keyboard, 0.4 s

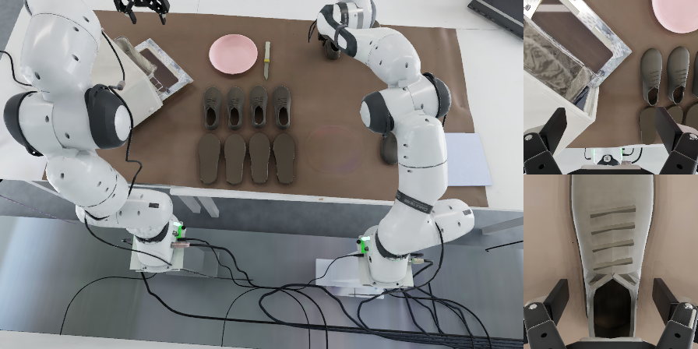R 295 1050 947, -1 99 14, 100 0 3, 81. L -343 753 758, 3 100 -8, 100 -3 -7, 88. Camera 1085, 0 94 33, 100 0 0

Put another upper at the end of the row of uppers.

-
